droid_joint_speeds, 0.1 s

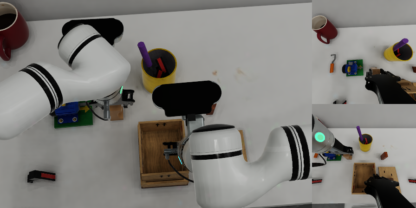R joints 60 113 31 89 31 -83 -88, 311 -42 78, 33 -1 -94, -2 -100 0, 4. L joints -65 -111 -47 -45 -52 63 131, 423 93 58, 21 -1 -98, -2 -100 0, 39. Camera 101 35 795, 39 -4 -92, -9 -100 0

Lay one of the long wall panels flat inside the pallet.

[0.00, -0.02, 0.01, 0.00, 0.02, 0.02, -0.02, 1.00, 0.00, 0.00, 0.00, 0.00, 0.00, 0.00, 0.00, 0.37]
